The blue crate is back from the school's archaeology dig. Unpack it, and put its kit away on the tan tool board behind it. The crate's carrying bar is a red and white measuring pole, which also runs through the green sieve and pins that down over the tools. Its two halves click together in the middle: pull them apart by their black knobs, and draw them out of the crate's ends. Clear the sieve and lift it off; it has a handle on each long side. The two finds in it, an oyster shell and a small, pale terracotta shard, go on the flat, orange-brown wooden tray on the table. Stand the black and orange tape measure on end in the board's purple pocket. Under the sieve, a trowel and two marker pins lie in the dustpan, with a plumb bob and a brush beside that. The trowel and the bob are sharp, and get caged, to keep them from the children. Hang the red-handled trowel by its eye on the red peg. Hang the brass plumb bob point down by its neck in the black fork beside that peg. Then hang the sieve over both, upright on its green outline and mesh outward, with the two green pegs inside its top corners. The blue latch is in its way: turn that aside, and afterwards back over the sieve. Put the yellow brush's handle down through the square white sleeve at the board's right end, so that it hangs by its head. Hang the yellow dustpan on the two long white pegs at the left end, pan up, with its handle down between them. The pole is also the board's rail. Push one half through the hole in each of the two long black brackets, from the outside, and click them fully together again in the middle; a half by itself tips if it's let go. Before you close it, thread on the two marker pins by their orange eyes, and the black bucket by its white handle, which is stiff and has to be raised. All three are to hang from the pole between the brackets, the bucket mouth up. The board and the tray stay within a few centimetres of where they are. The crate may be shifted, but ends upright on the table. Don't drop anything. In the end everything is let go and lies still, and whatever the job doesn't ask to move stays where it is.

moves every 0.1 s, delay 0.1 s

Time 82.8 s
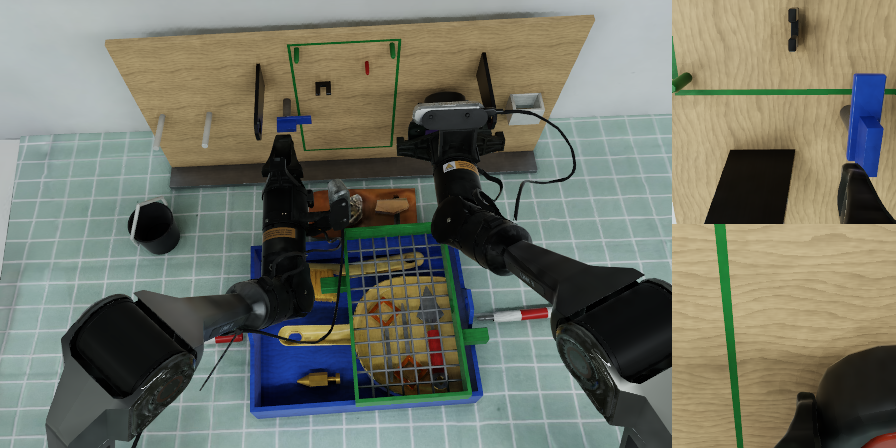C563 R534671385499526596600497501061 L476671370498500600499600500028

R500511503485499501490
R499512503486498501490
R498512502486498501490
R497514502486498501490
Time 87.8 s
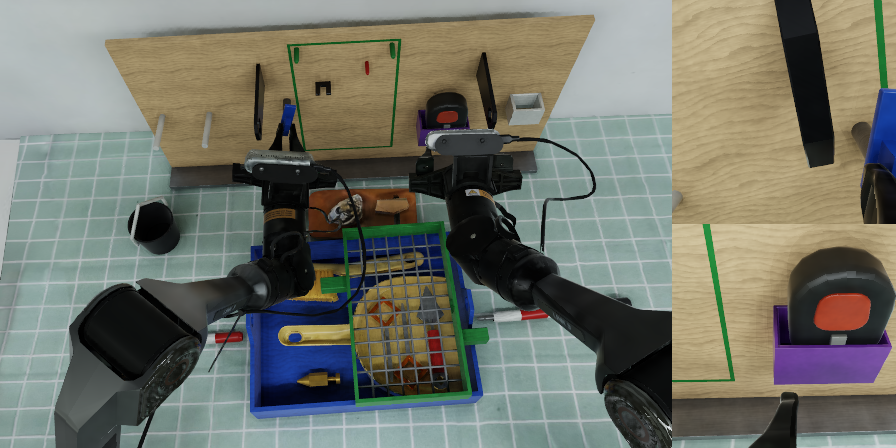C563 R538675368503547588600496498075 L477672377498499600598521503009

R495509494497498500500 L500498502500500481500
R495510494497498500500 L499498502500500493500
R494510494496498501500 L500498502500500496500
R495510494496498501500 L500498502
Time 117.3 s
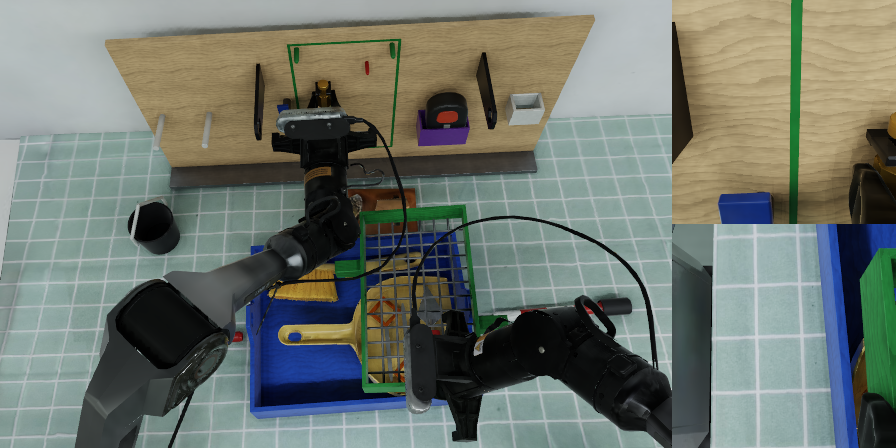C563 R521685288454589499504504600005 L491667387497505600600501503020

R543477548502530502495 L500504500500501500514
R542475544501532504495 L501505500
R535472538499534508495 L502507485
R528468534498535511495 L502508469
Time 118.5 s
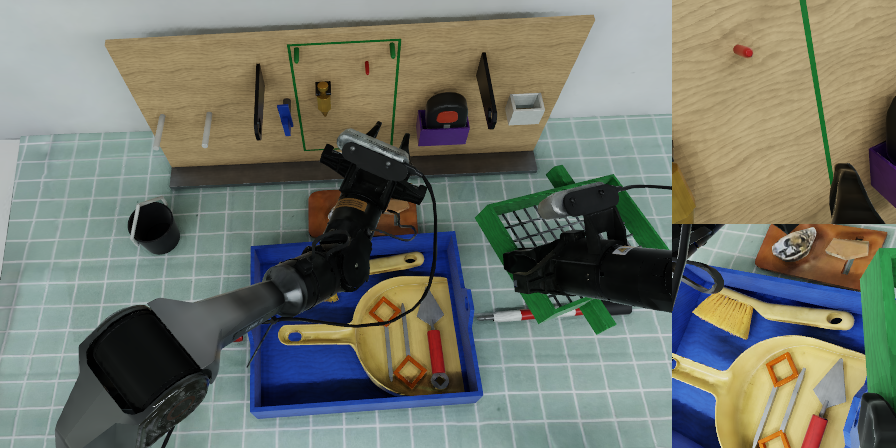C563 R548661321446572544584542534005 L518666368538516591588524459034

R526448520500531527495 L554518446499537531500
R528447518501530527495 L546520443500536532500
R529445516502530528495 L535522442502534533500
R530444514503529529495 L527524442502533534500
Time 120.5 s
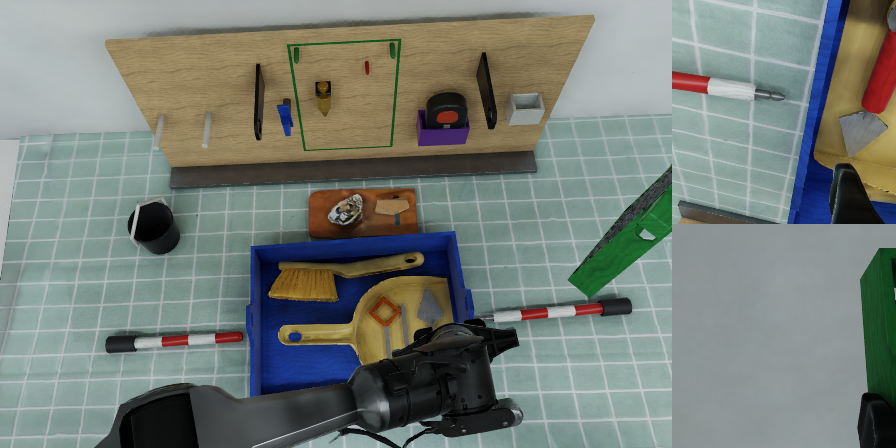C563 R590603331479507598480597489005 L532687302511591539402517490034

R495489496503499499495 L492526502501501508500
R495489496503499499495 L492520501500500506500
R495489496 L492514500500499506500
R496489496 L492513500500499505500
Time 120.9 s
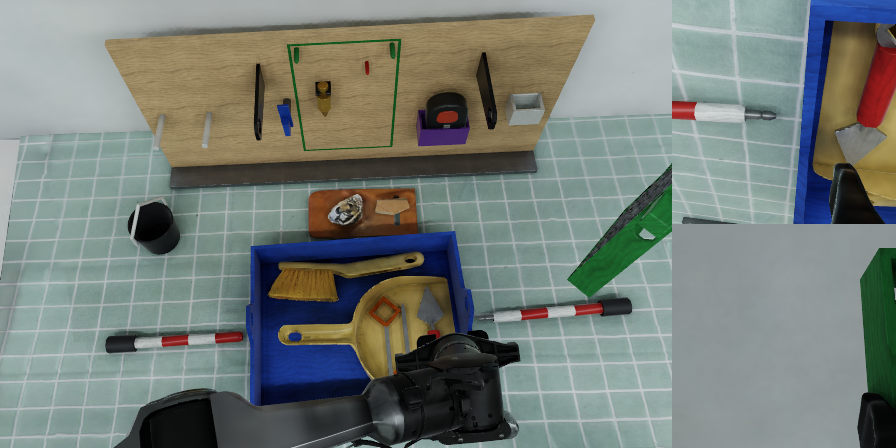C563 R590603331479506598479597489005 L532691301508591541401512495034

R495489496 L491513500500499505500
R496490497 L491512500499499505500
R496491497 L491512500499498505500
R496491497 L491512500499498505500
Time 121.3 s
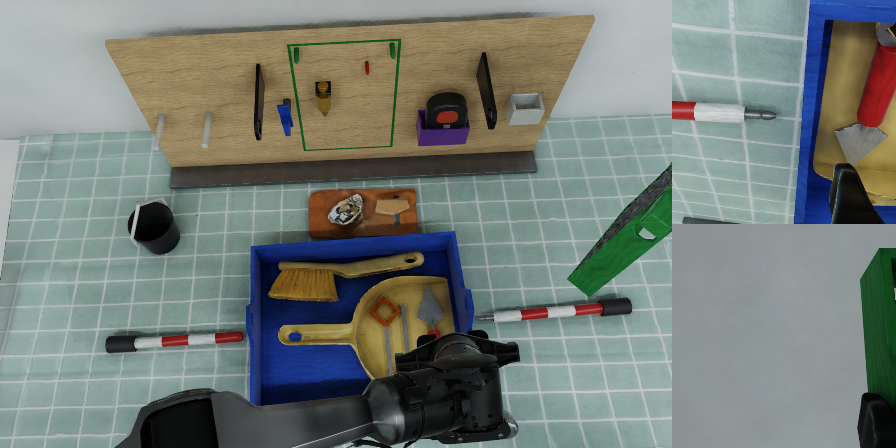C563 R590603331479506598479597490005 L532691302508591541401511495034

R496491497 L491512499499498505500
R497491497 L491512499499499505500
R496491497 L491512499499499505500
R496492497 L491512500499498505500
R497492498 L491512499499498505500
R497492498 L492512499499499505500
R497492498 L491512499499499505500
R497492498 L491512500499498505500
R497492498 L491512499499498505500
R497493498 L491512499499499505500
R497496498 L491512499499499505500
R498498499 L491512499499498505500
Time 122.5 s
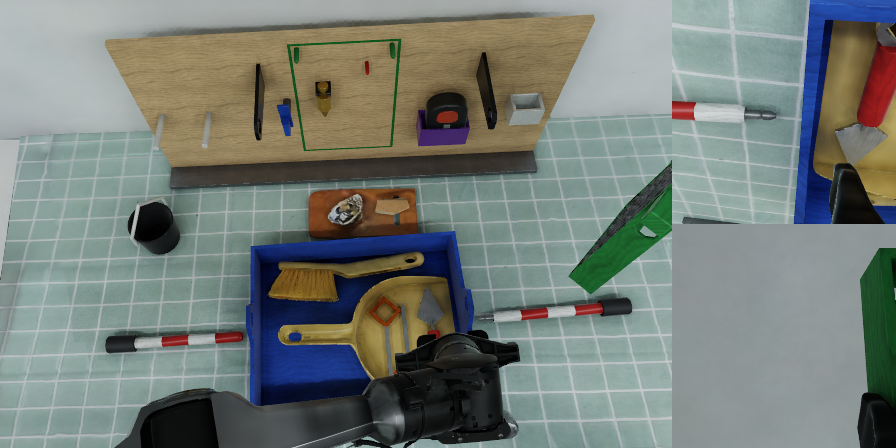C563 R589601331479504598480598491005 L532691302508591541401511495034

L492512499499499505500
L491512499499498505500
L491512500499498505500
L491512500499498505500
L491512499499499505500
L492522503499499505500
L492531507499500505500
L492540510499500505500
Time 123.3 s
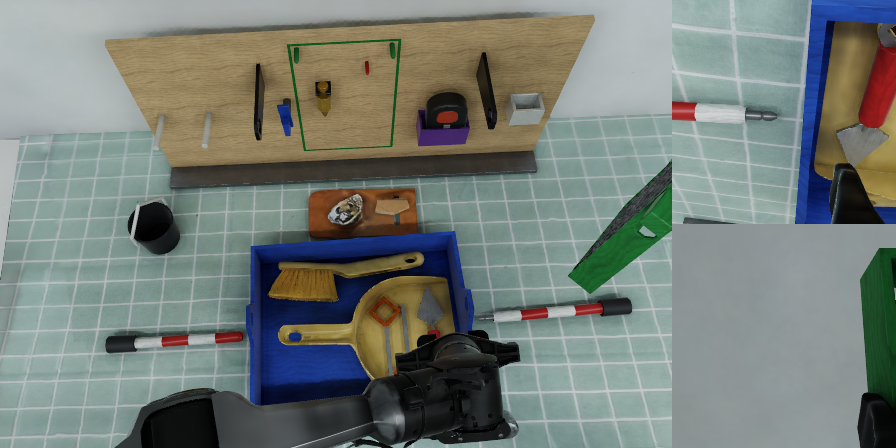C563 R589601330479504598480598492005 L532692302509591541401512495034

L491543511500500506500
L491533507500500505500
L491522503500499505500
L491515500499499504500
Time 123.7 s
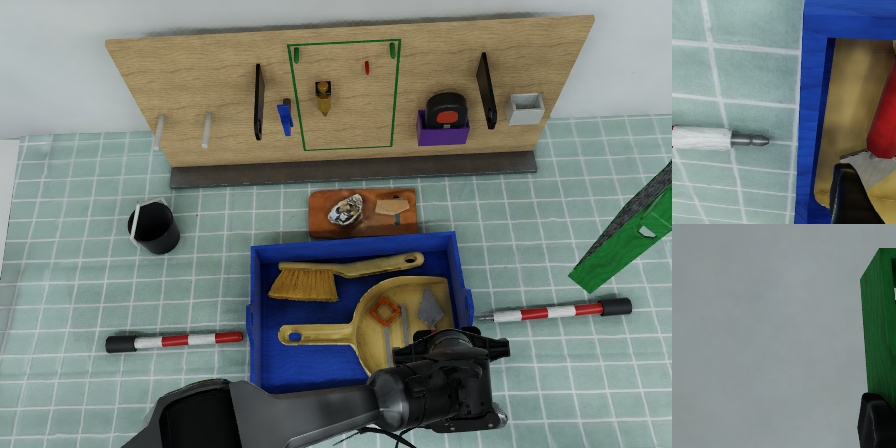C563 R589601330479504598480598492005 L532701306508591541401511496034

L491512499499499504500
L491512499499499505500
L491512499499498505500
L490512499499498505500
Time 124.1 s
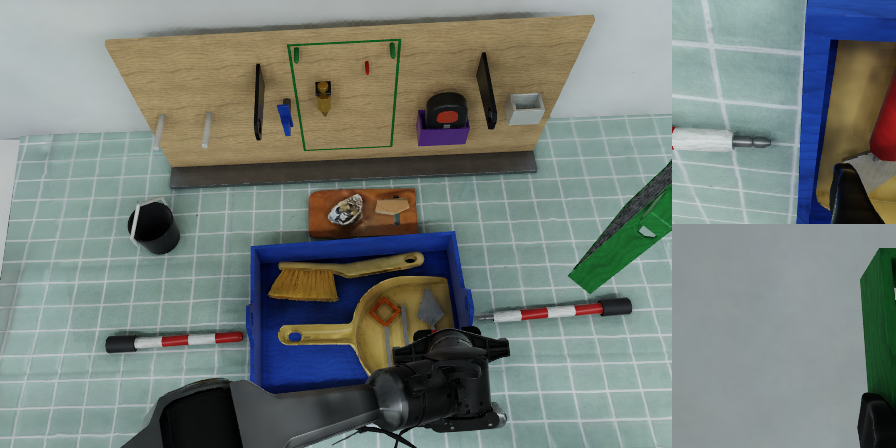C563 R589601330479504598480598492005 L532701306509591541401511497034

L490512499499498505500
L491512499499498505500
L490512499499498505500
L490512499499498505500
L491511499499498505500
L490511499499498505500
L491511499499498505500
L491511499499498504500
L491511499499498504500
L491511499499498505500
L490512499499498505500
L490511499499498505500
L491511499499498504500
L491511499499498505500
L490512499499498505500
L490511499499498505500
L491511499499498505500
L491511499499498505500
L483518499499497508500
L476524498499496511500
L477523498499496511500
L480519498499497510500
L492509499499499504500
L501501500500500500500
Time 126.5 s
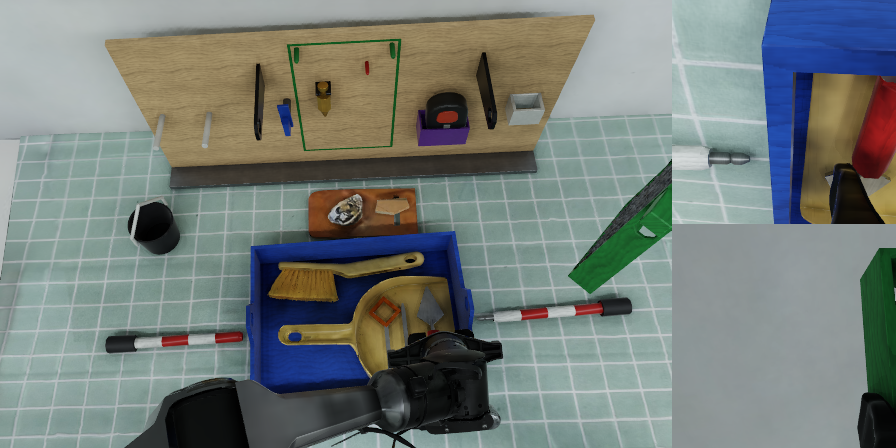C563 R589601330479504598480598492005 L530704306504591541400507495034

hold
L498503500
L496504499
L495505499
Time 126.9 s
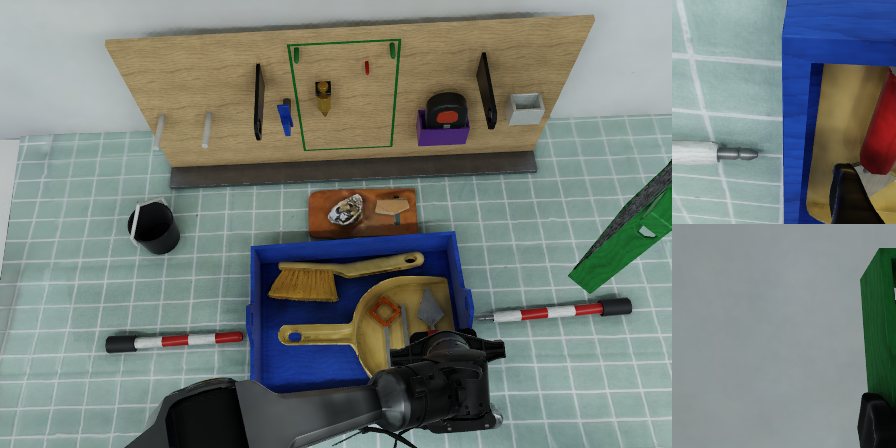C563 R589601330479504598480598492005 L531703306506591541400509495034

L494505499
L494505499
L494505499
L494505499
L494505499
L495504499
L495504499
L496504499
L496504499
L496504499
L496504499
L496504499
L497504499
L497503500
L498502500
L498502500
L498502500
L498502500
L498502500
L498502500
L498502500
L499502500
hold
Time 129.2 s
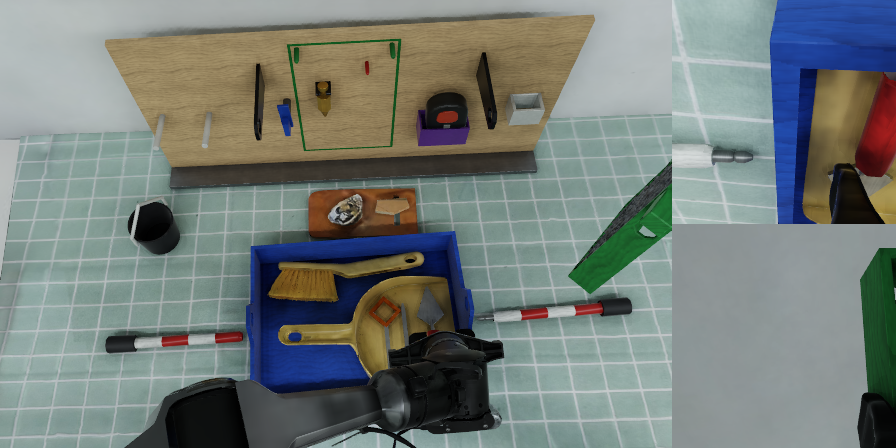C563 R589601330479504598480598492005 L530704306505591541400508495034

L500506500
L500511501
L500514502
L501516503
L502515503
L503515503
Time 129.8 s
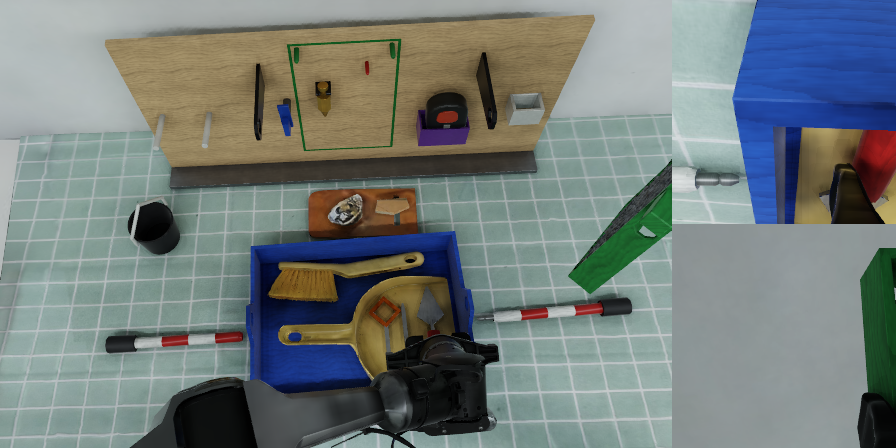C563 R589601330479504598480598492005 L529707305503591541400505495034

L503510503
L503506502
L503502502
L503502501
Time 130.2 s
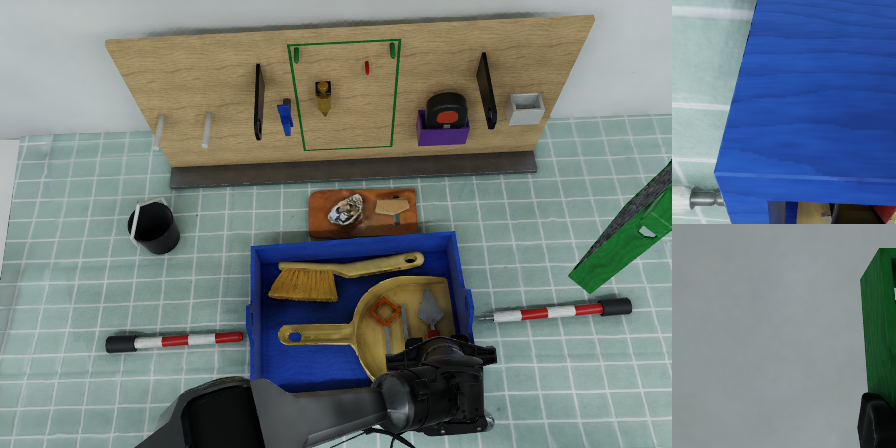C563 R589601330479504598480598492005 L529711306503591541400505495034

L503502501
L503502501
L503502501
L503502501
L502502501
L502501501
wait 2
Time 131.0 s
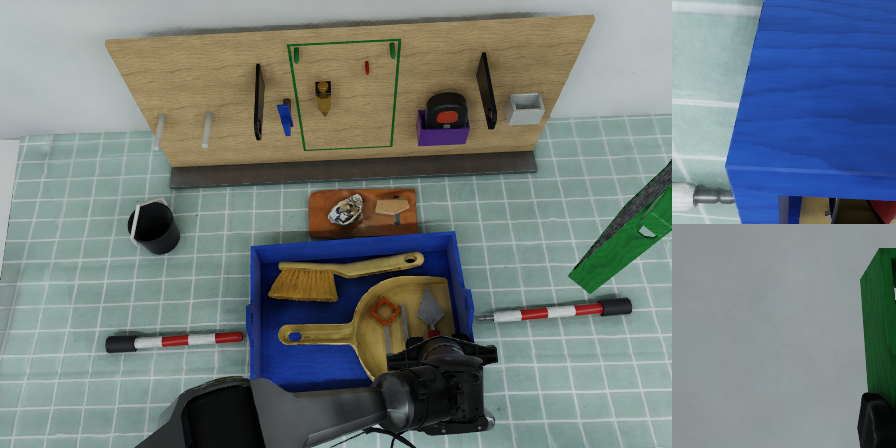C563 R589601330479504598480598492005 L529710306504591541400506495035

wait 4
L500501500500500500465
L500501500500500500465
L500501499500500500479
L500501499500500500483
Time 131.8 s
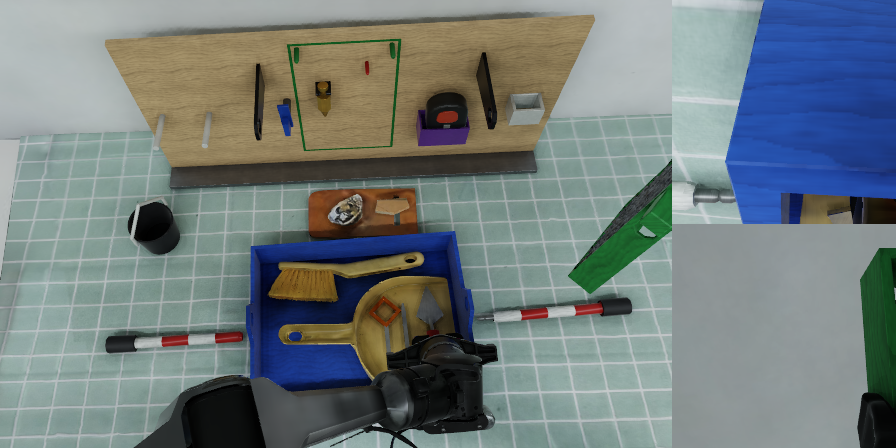C563 R589601330479504598480598492005 L529711306504591541400507495018

L500501499500500500483
L500501499500500500483
L498481499
L495462499
L493445500
L492433501500499499490
L492439510501488493490
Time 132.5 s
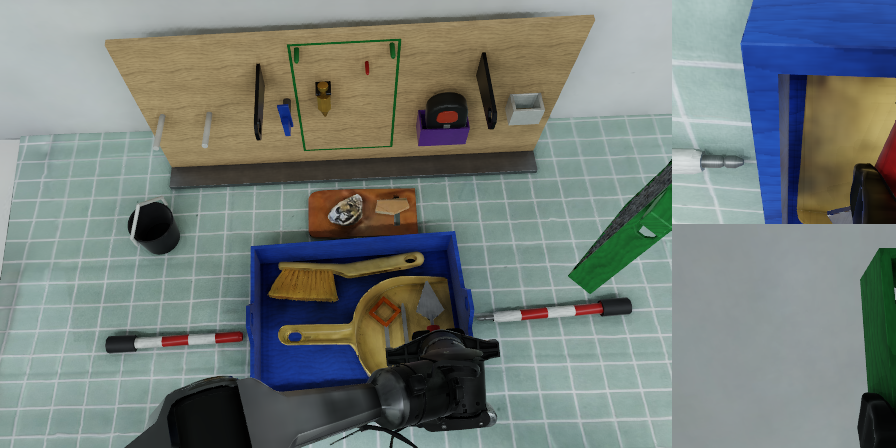C563 R589601330479504598480598492005 L529702307504591542400507495018

L492451518503478488490
L491465529504465481490
L491473537506458476490
L491474542507454473490
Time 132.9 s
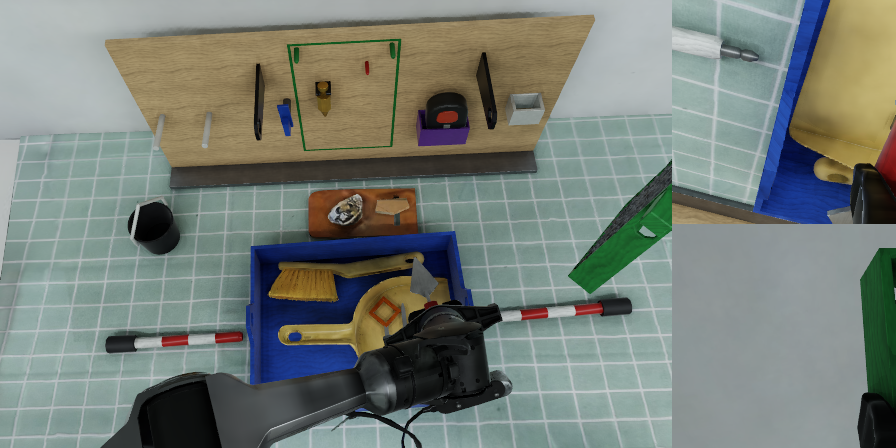C563 R589601330479504598480598492005 L527691312505589545406520471018

L492473543509454470490
L492473542509455468490
L493474542509456467490
L492474541509457466490
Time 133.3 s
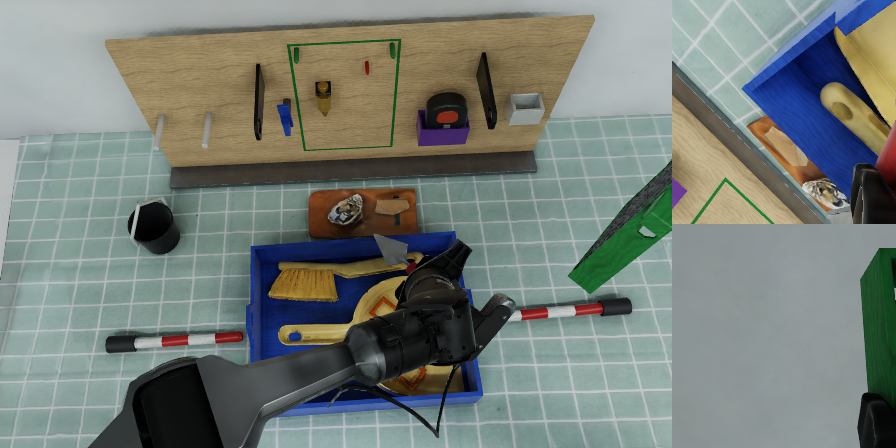C563 R589601330479504598480598492005 L523687326504583556442547434018

L492473541509458465490
L490474540509460464490
L489475540510461464490
L489474539510462463490
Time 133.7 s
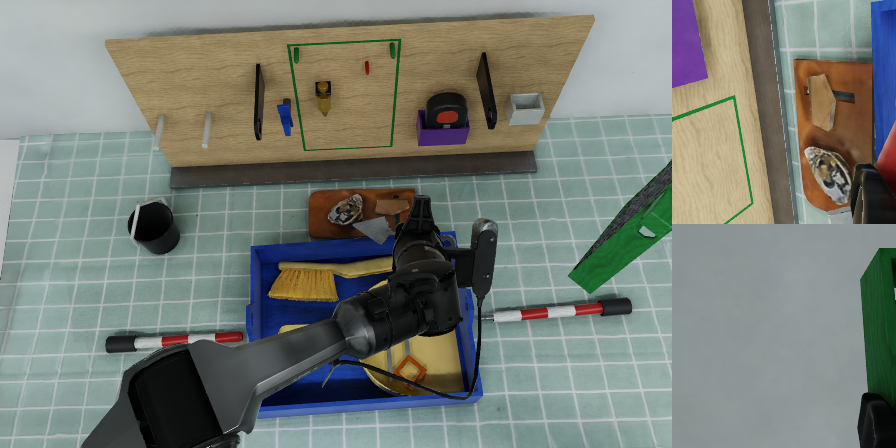C563 R589601330479504598480598492005 L520682338504575566498566425018

L488473539510463462490
L488472538510464460490
L487471537511465459490
L486470536511467459490
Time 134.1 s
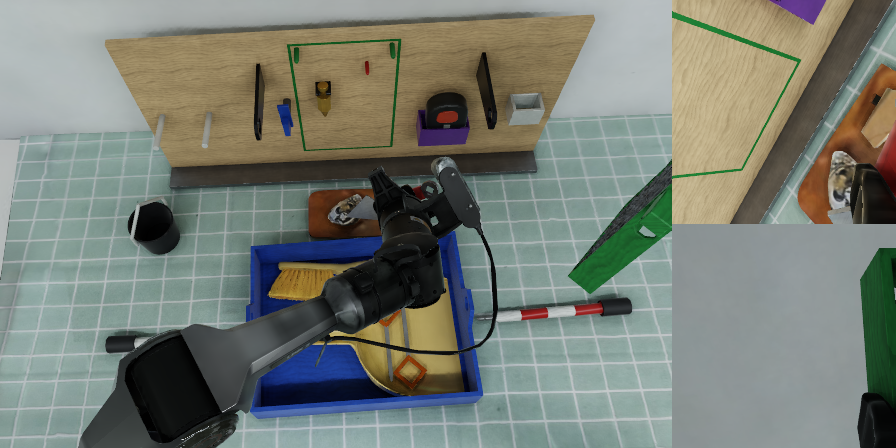C563 R589601330479504598480598492005 L516677351502567575553562443018

L485470535512468459490
L484470534512469458490
L483469534512470458490
L484471533511474461490
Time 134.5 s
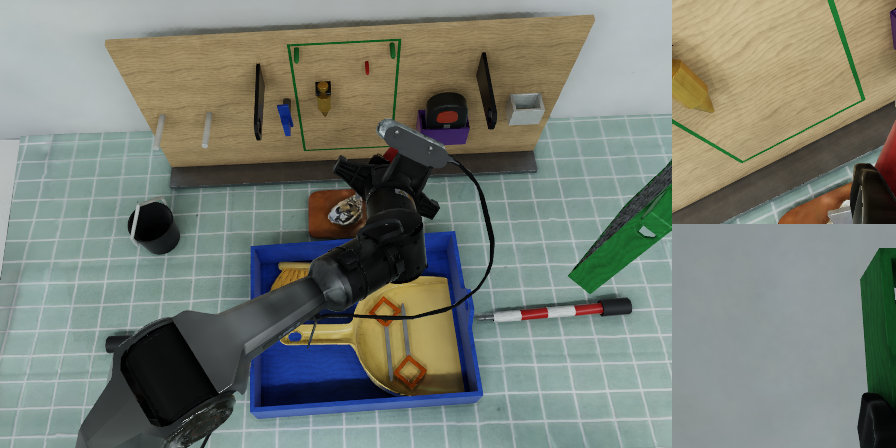C563 R589601330479504598480598492005 L511672362499557582591535476018

L485472532511478464490
L490477531508486476490
L495482530505493487490
L498486520503498496490
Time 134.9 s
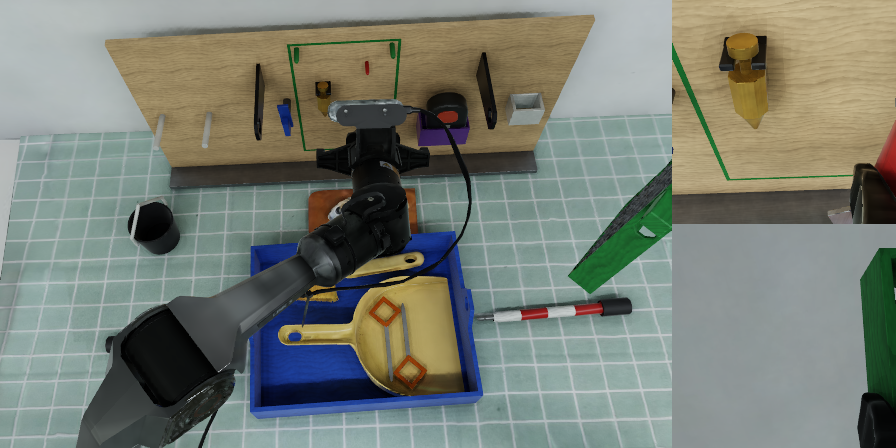C563 R589601330479504598480598492005 L507667373497549587600503501018

L499488509
L500490502
L501489499
L501488499
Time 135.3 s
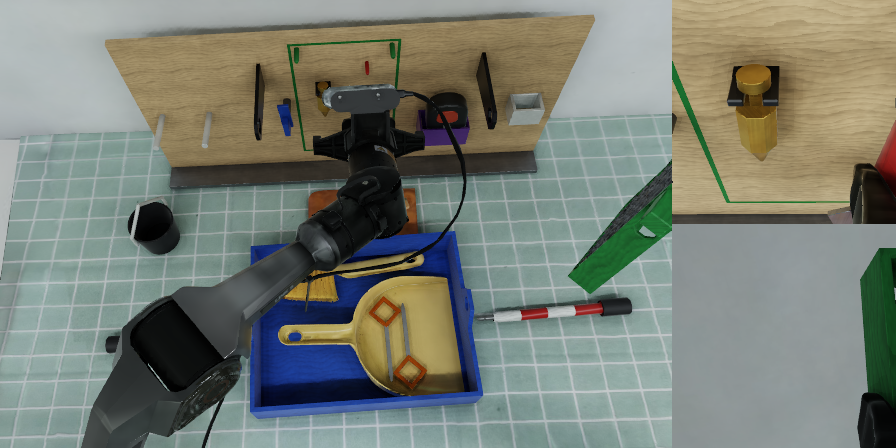C563 R589601330479504598480598492005 L506667377497548587600501503018

L501488499
L501488499
L501489499
L501489499
L500490499
L500491499
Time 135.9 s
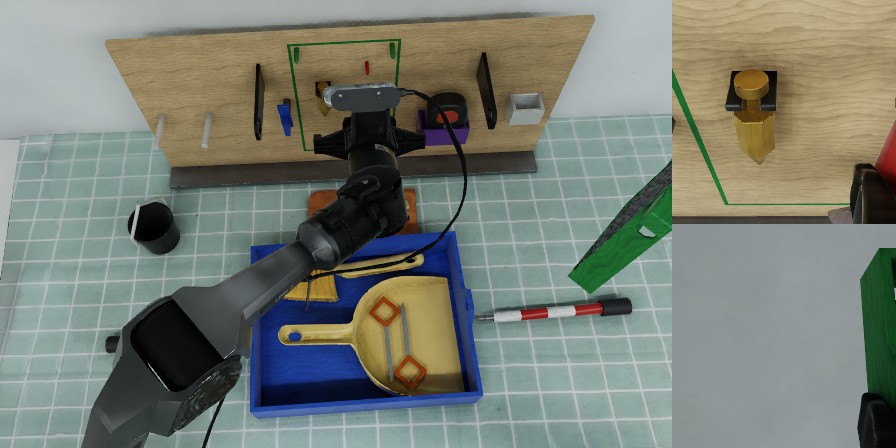C563 R589601330479504598480598492005 L506667377497548588600501503018

L500492499
L500492499
L500491499
L500491499
L500492499
L500492498
L500492498
L500492499
L500492499
L500492498
L500492498
L500492499
L500492499
L500492499
L501493504
L502494509
L501496508
L499498504
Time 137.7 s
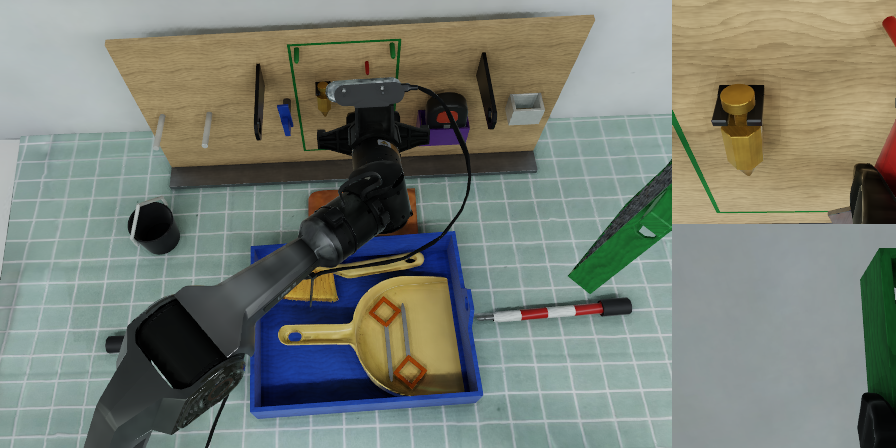C563 R589600330479504598480598492005 L508665378498548588600500502018

L497498502
L496497501
L496496501
L497496500
L497496500
L497496500
L497496500
L497496500
L497496500
L498496500
L498497500
L498497500
L498497500
L499497500
L498497500
L498497500
L499497500
L499497500
L499497500
L499497500
L499497500
L499497500
L499497500
L497497503
L496497506
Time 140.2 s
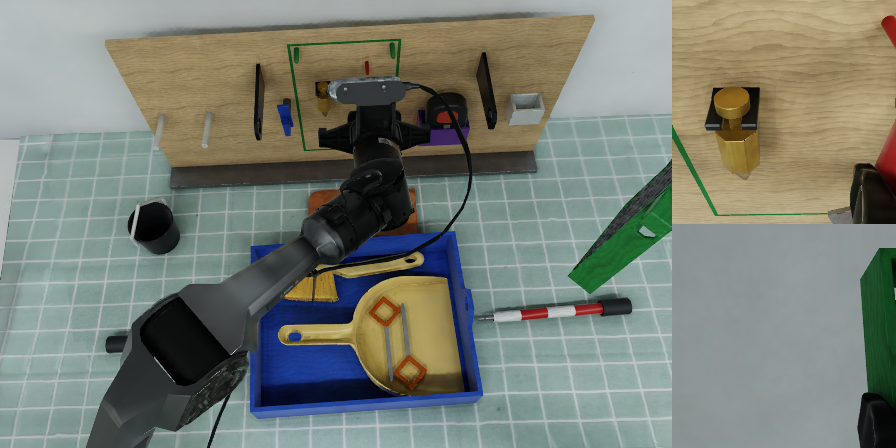C563 R589600330479504598480598492005 L508666379498548588600501502018

L496497506
L498498503
hold
hold
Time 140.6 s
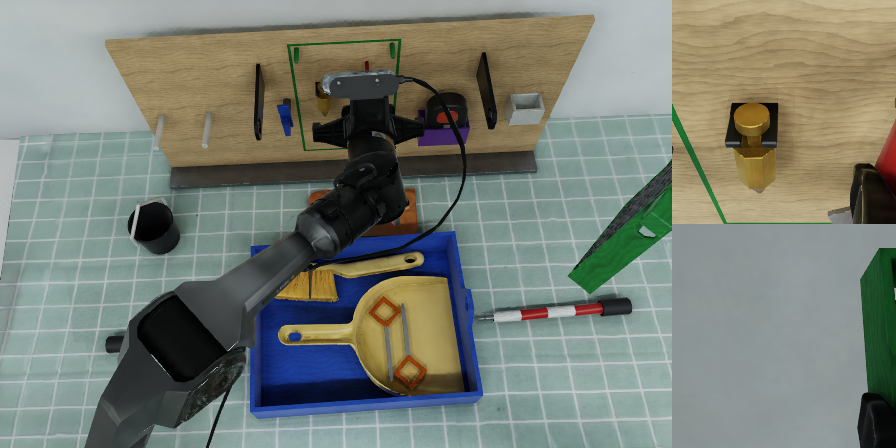C563 R589600330479504598480598492005 L506665381497548588600501503018

hold
hold
L502501502
L503501505499500501490
L503501504
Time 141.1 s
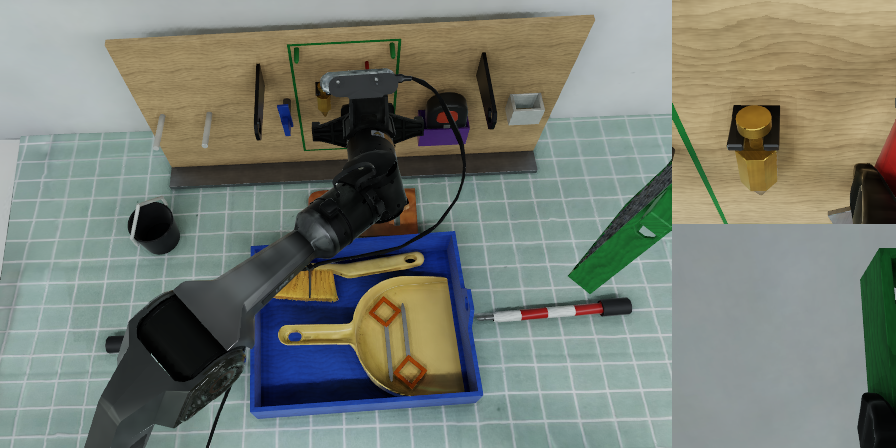C563 R589600330479504598480598492005 L506664381498547588600500503018

L502505503
L500508501
L500507501
L501506501
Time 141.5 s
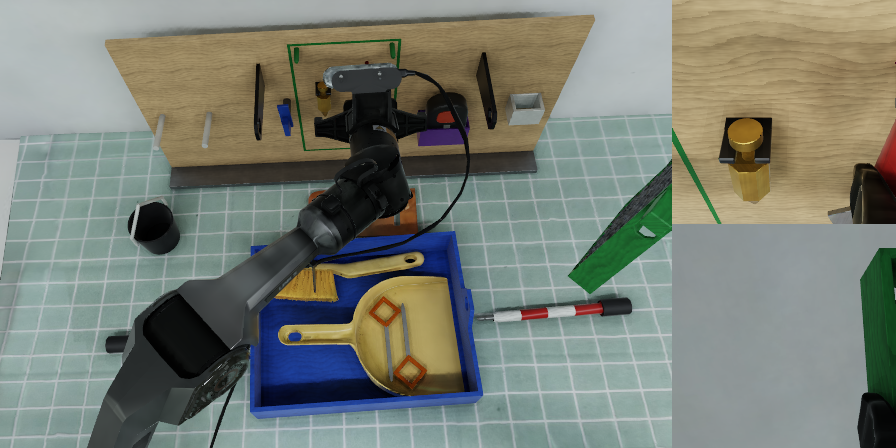C563 R589600330479504598480598492005 L507663382497548588600501503018

L501506500
L501506500
L501506500
L500507501
L500506501
L500506501
L501506500
L501507500
L501506501
L500506501
L500506501
L500507500
L501506500
L501507500
L500507501
L500506501
L500506501
L501507500
L501507500
L501507500
L500507501
L500507501
L500506501
L500505500
L500504500
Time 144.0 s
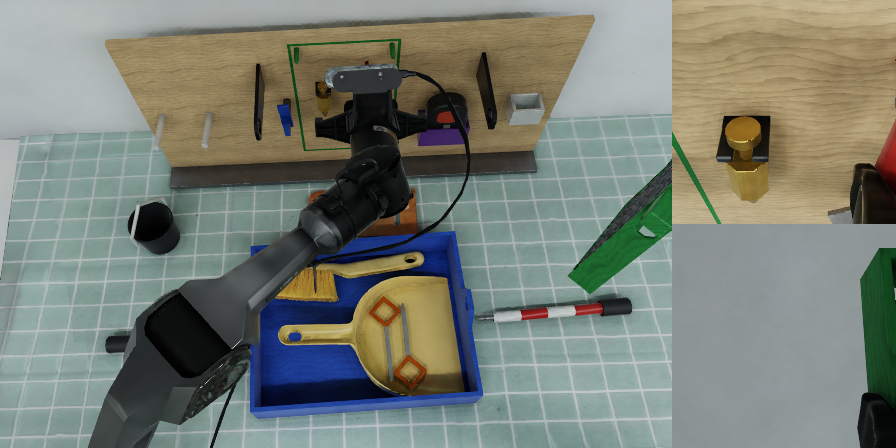C563 R589600330479504598480598492005 L507664382497548588600501503018

L500504500
L500504500
L500504500
L500504500
L500504501
L500504500
L500504500
L500504500
L500504500
L500504500
L500504500
L500504500
L500504500
L500503500
L500502500
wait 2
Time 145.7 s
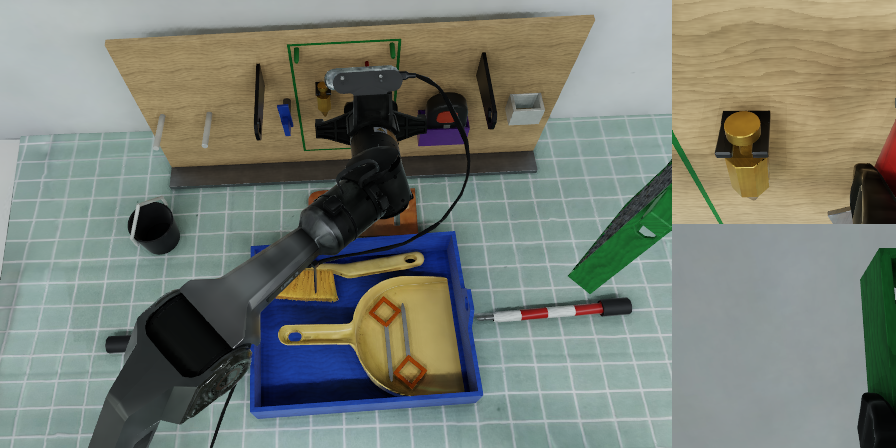C563 R589600330479504598480598492005 L507665382497548587600501503018

hold
L500501503
L500502505
L501501504
L500498503
L501498502
L501498502
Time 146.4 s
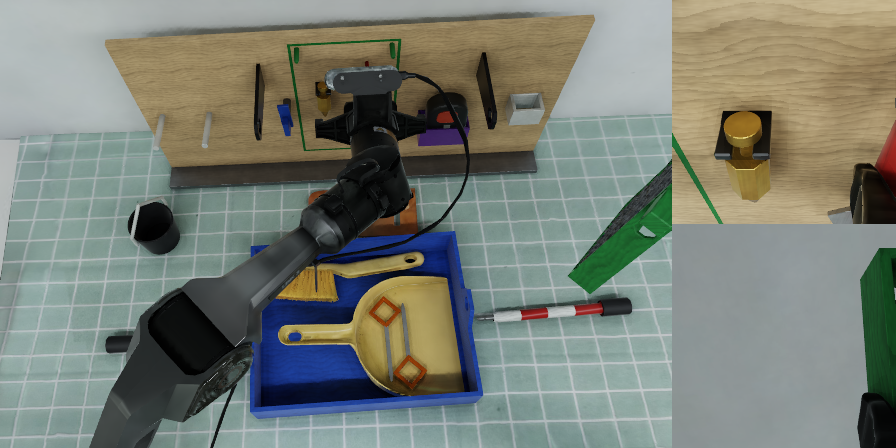C563 R589600330479504598480598492005 L507666382496549587600502503018

L502498501
L502498501
L502498501
L502498501
L502498501
L502498501
L502499500
hold
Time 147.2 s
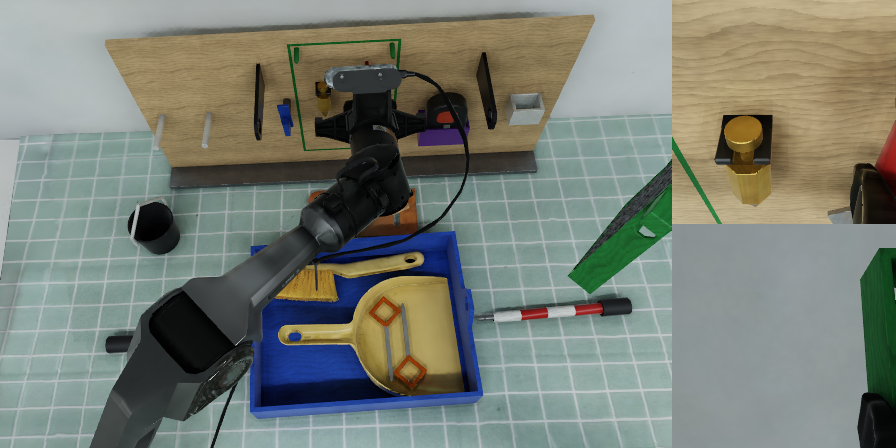C563 R589600330479504598480598492005 L507666383496548587600502503018

hold
L501499501
L501499502
L501499505
L500499506
L500500507501501499490
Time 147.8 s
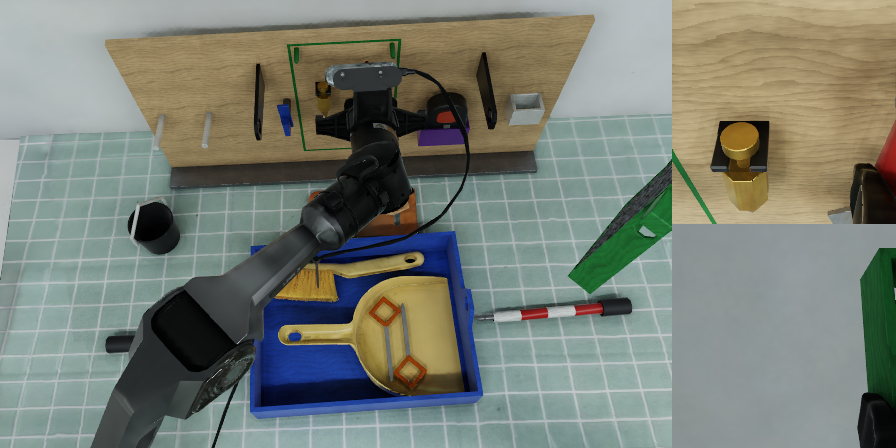C563 R589600330479504598480598492005 L507665384497548588600501503018

L500500507
L501500506
L501499503
L501498501
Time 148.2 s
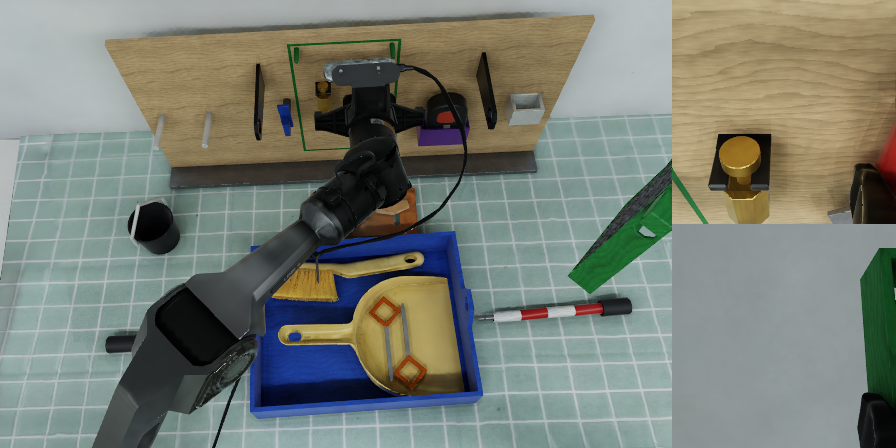C563 R589600330479504598480598492005 L506666386497548588600501503018

L501498501
L502498500
L502498500
L502498500
L501498501
L501498501
L501498500
L501498500
L501498500
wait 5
L500501500
L500503500
L500502500500500500519
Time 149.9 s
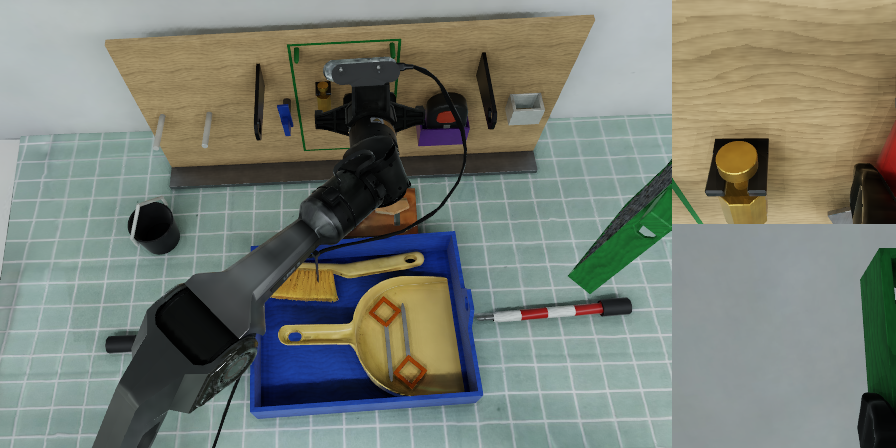C563 R589600330479504598480598492005 L507666386498548588600501502018

L499503500500500501519
L498502500500499501515
L498502500
L498502500
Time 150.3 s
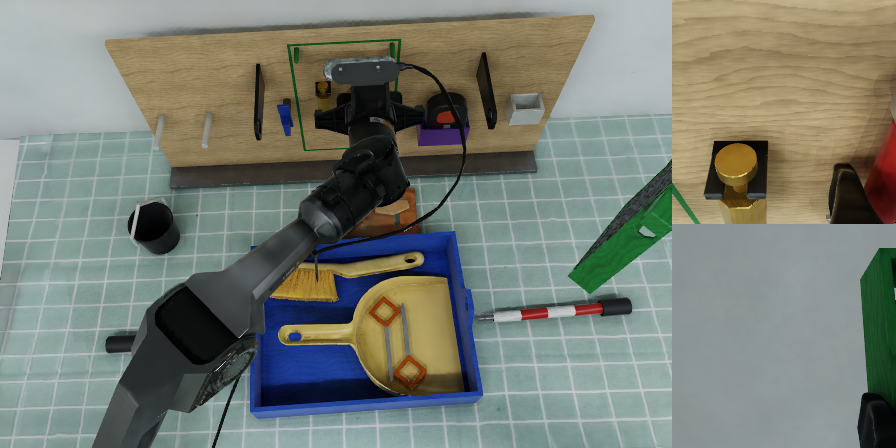C563 R589600330479504598480598492005 L507666386498548588600500502035

L498502500
L498502500
L498502500
L498502500
L498503485
L499502469
L501501457
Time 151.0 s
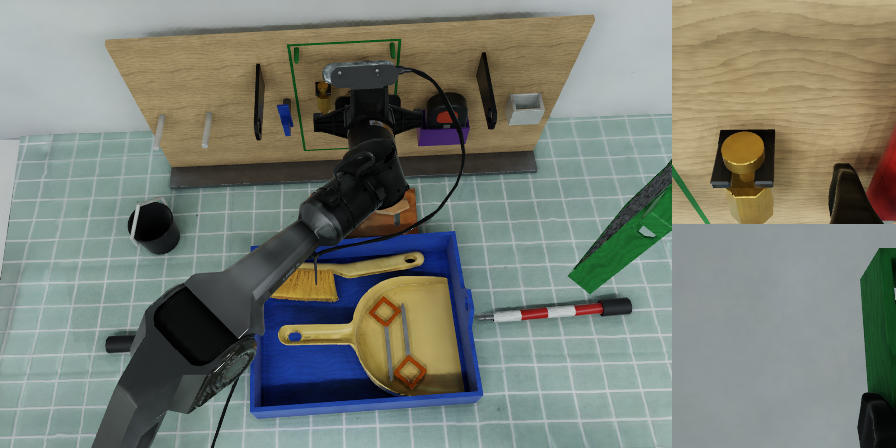C563 R589600330479504598480598492005 L506668385497548587600502503035

L504495453500501499500
L506493469501511504508
L508493484502521510508
R477501507500492500495 L511493498505534517500
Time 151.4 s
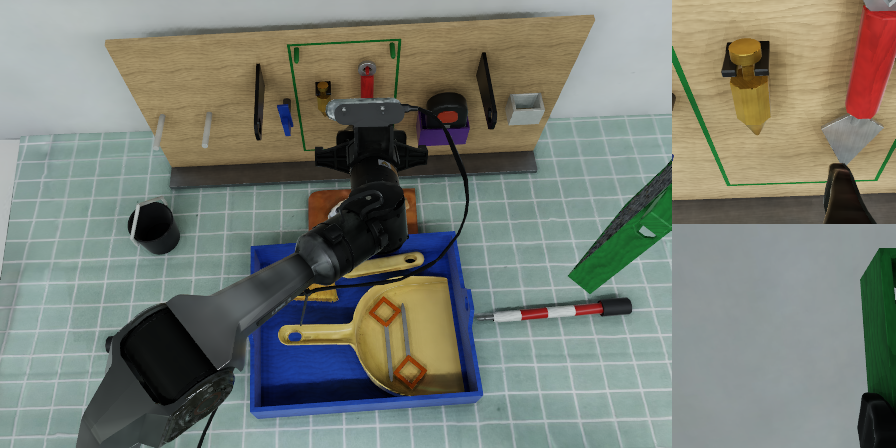C563 R589600330479504598480598492005 L507668372500549587600505497041

R455502514500483500495 L512492505508542522500
R437503517500478501495 L510491504511545524500
R434504516500477501495 L510489499514546524500
R433505513500477501495 L509488490517546523500
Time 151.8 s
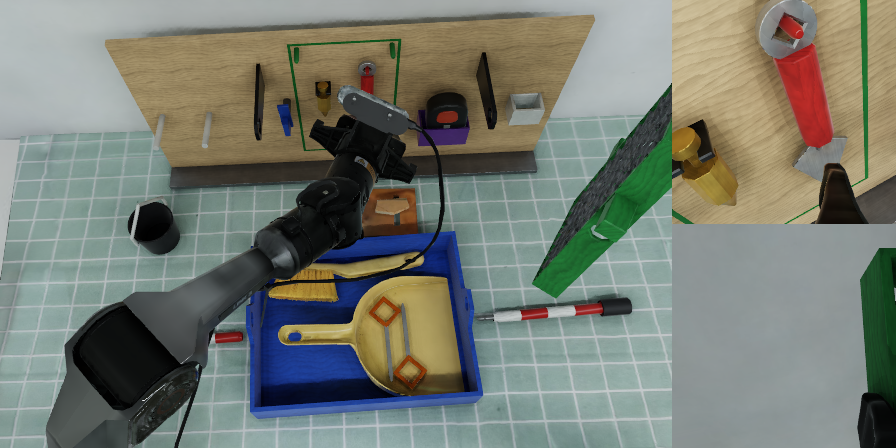C563 R572601333459504591482598488005 L510667373528546584586527457043

R432506509500477501495 L509487483520546522500
R429506502500478501495 L506485475523544519500
R428506497500478500495 L504484470525544517500
R428506491500478500495 L501481463529542514500
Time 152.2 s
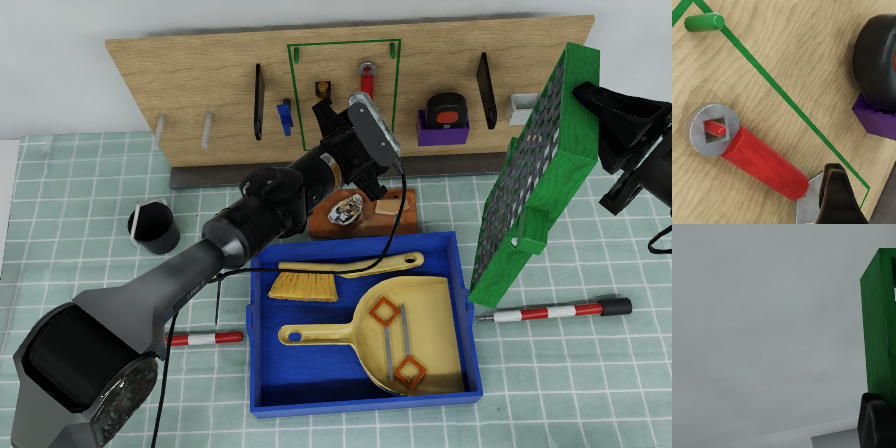C563 R546603334434503575486597483005 L511664369557541571545556431043

R429507487500478500495 L498479459529541510500
R447506489500484500495 L495477452532539507500
R463505492500489500495 L492475448533538504500
R483503499500496500495 L488472443536536501500
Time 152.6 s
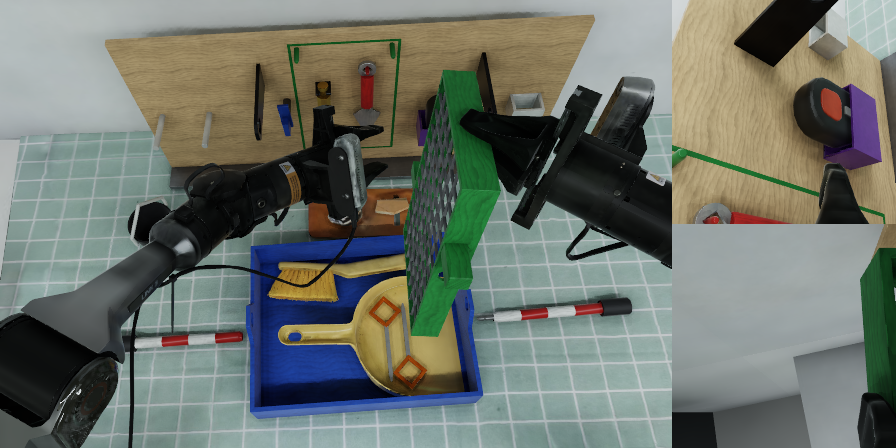C563 R523604328417503556490597480005 L510659357581530550506581441043

R494501503 L484471440538535499500
R500501506 L494477454529525497500
R502501506 L506483470519517496500
R502502506 L508491485509508497500
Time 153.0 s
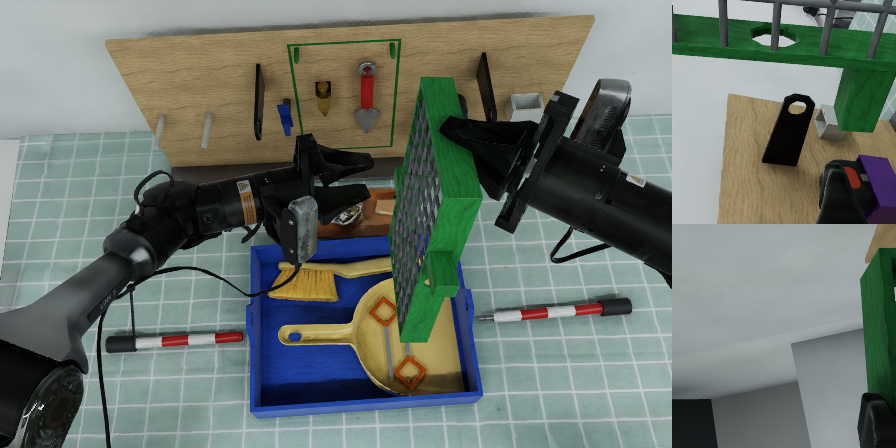C563 R520605327416503553491597480005 L507651343595517528491596474043

R501502505 L506494492504504498500
R501502505 L503496496
R502502505 L502496497
R502502505 L502496497
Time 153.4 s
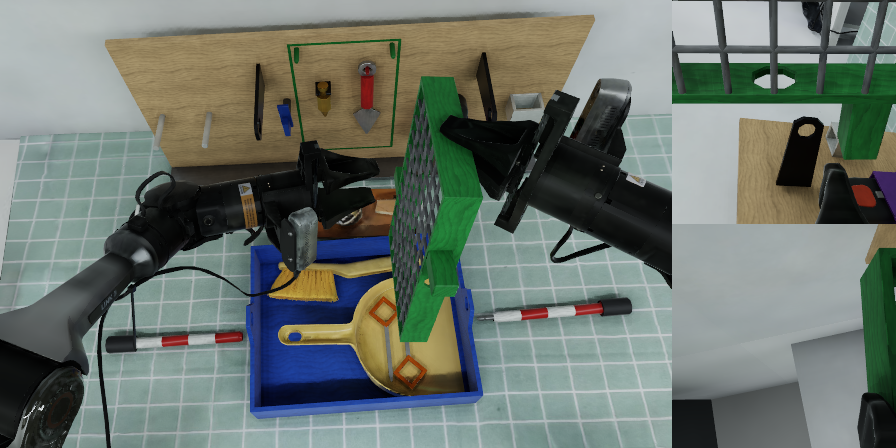C563 R520604327416503554491597480005 L508650341596515525490598480043

R501502505 L503496497
R501502505 L503497497
R501502505 L502497497
R502502505 L502497497
R502502505 L502497497
R501502505 L502497497
R501502505 L502497497
R501502505 L502497498
R501502505 L502498499
R502502505 L501498499
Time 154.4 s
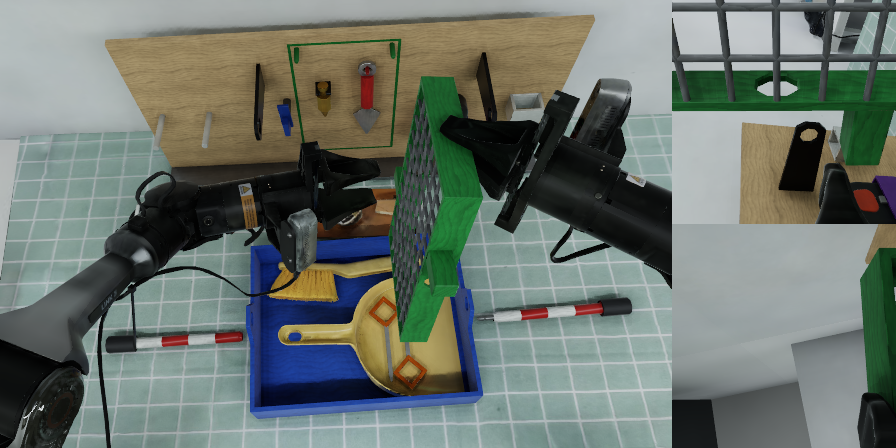C563 R520604327416503554491597480005 L508649340596514524490598481043

R502501505
R501501503
R500500502
R501500502
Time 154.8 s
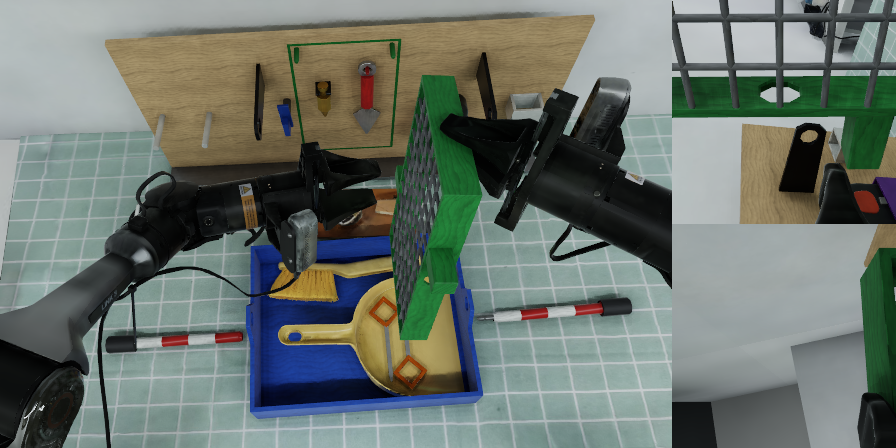C563 R520605328416503554491597479005 L508649340596514524491598481043

hold
hold
hold
hold
